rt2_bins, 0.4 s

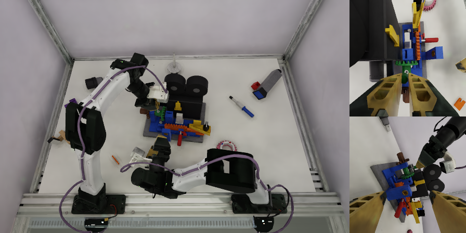R 209 81 117, 99 5 -12, 13 -38 92, 79. L 362 86 145, -6 -48 -88, -98 19 -3, 12. Camera -159 -4 966, 49 2 -87, 0 -100 -2

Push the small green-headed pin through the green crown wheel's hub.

0 128 127 127 127 129 128 36 128 128 128 128 127 128 255
